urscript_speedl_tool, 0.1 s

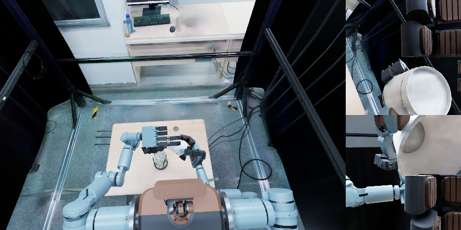R 14 977 467, -91 -40 -9, 28 -45 -85, 67, tips -68 -66 112, -92 -147 119, -68 -160 116, -14 -82 61, 5 -92 53. L -40 942 472, 67 68 30, 71 -71 4, 98, tips -76 61 116, -97 172 112, -73 183 109, -12 82 61, 8 92 53. Camera 1444, -2 82 57, 100 2 0

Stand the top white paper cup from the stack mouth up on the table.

speedl(in_tool([0.000, 0.000, 0.000, 0.00, 0.00, 0.00]), a=5) # right
rq_move(158) # right
set_thumb([0.000, 0.000, 0.000]) # right
set_index([0.000, 0.000, 0.000]) # right
set_middle([0.000, 0.000, 0.000]) # right
set_ring([0.000, 0.000, 0.000]) # right
set_little([0.000, 0.000, 0.000]) # right
speedl(in_tool([0.023, -0.003, -0.047, 0.00, 0.00, 0.00]), a=5) # left
rq_move(81) # left
set_thumb([0.000, 0.000, 0.000]) # left
set_index([0.000, 0.000, 0.000]) # left
set_middle([0.000, 0.000, 0.000]) # left
set_ring([0.000, 0.000, 0.000]) # left
set_little([0.000, 0.000, 0.000]) # left
